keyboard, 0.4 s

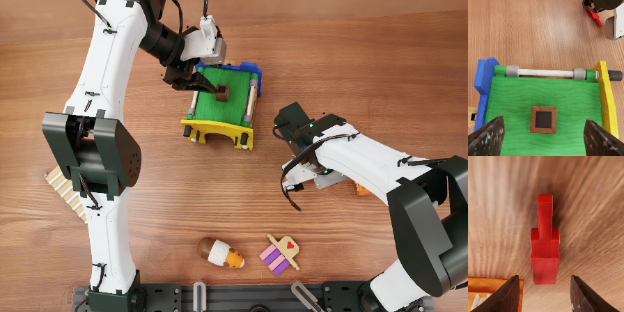R 197 756 234, 43 89 14, -29 -1 96, 37. L -64 596 378, 67 74 -10, -16 1 -99, 60. Camera 786, -4 94 33, 100 4 0

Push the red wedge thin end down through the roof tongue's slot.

R> a2 f7 w2 q1 x1
